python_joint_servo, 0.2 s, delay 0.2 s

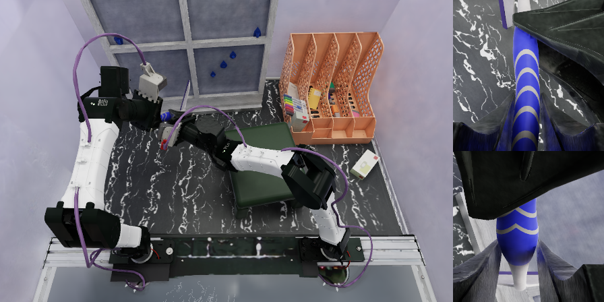R joints 56 120 86 36 -2 -52, 371 210 237, 53 85 2, 51 -34 79, 28. L joints -2 80 88 -59 22 23, 330 238 266, 56 -40 -73, -55 -83 3, 18. Camera -161 32 936, 50 0 -87, -1 -100 0
right.servo_j([0.984, 2.092, 1.495, 0.624, -0.040, -0.900])
right.gripper.move(0.028)
left.servo_j([-0.036, 1.394, 1.534, -1.030, 0.389, 0.394])
left.gripper.move(0.018)

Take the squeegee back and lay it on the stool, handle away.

right.gripper.move(0.000)
left.gripper.move(0.038)
